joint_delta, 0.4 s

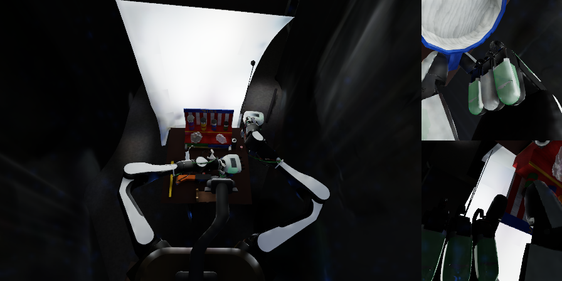R joints 9 -59 58 -65 -59 6, 528 -196 222, 28 60 -75, -95 30 -12, 28, tips 46 98 68, 47 46 72, 21 76 6, 35 74 -11, 48 72 -25. L joints 21 -93 69 107 -8 -22, 374 -131 49, -31 -20 -93, 31 -95 10, 15, tips 31 -90 71, 31 -49 73, 20 -73 13, 36 -71 1, 49 -73 -16. Camera -101 -20 1123, 54 0 -84, 0 -100 1

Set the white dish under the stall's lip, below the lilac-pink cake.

R500500500500500500507t500499500i500501500 L494496582532425478485
